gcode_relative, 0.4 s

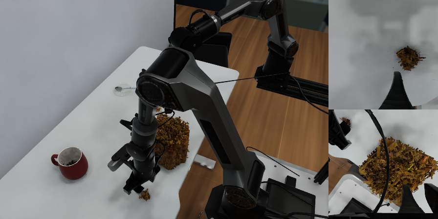R 278 99 225, 8 11 -99, 61 -80 -4, 27. L 261 297 66, -1 0 -100, -21 -98 0, 51. Camera 39 618 780, 31 -64 -71, -90 -43 0

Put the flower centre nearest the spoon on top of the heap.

T1 G91 G1 X30.5 Y-33.3 Z-0.1 A-1.9 B0.1 C1.3 S35.9
T2 G91 G1 X0.0 Y0.0 Z0.0 A0.0 B0.0 C0.0 S51.9
